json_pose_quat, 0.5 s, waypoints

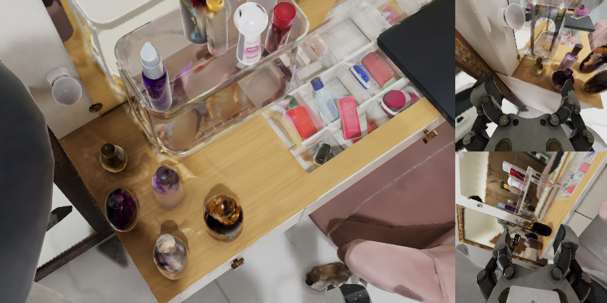R 312 -236 146, 73 69 4, 30 -27 -92, 91. L 257 232 127, 96 -15 -24, -15 -99 3, 121. Camera 147 -145 953, 32 16 -93, 45 -89 0
{"right": {"position": [0.312, -0.236, 0.146], "rotation": [0.590, -0.680, 0.137, -0.414], "gripper": 0.091}, "left": {"position": [0.257, 0.232, 0.127], "rotation": [0.058, 0.785, -0.047, 0.616], "gripper": 0.121}}

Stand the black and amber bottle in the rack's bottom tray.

{"right": {"position": [0.300, -0.220, 0.140], "rotation": [0.660, -0.647, 0.282, -0.256]}}
